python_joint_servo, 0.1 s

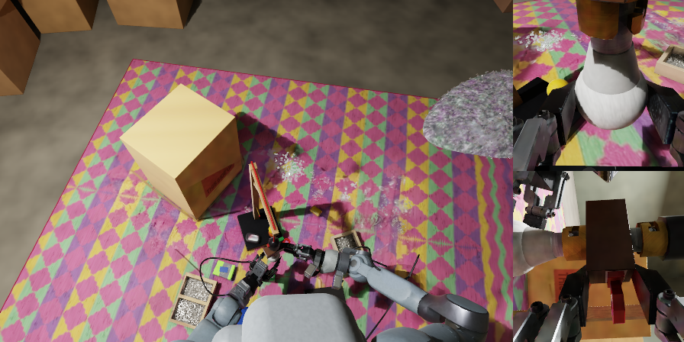R joints -41 40 -41 80 -65 24 46, 379 -28 276, 32 95 0, 0 0 100, 36. L joints 82 -66 0 -94 -6 -7 5, 375 -9 184, 73 -60 -32, -64 -77 -1, 52. Camera 42 43 1476, 48 0 -88, -3 -100 -2
right.servo_j([-0.722, 0.704, -0.720, 1.399, -1.137, 0.411, 0.797])
right.gripper.move(0.036)
left.servo_j([1.431, -1.157, 0.009, -1.644, -0.113, -0.121, 0.091])
left.gripper.move(0.052)

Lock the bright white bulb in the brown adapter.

right.servo_j([-0.722, 0.705, -0.719, 1.400, -1.137, 0.411, 0.799])
right.gripper.move(0.000)
left.servo_j([1.429, -1.152, 0.010, -1.647, -0.114, -0.106, 0.098])
left.gripper.move(0.065)
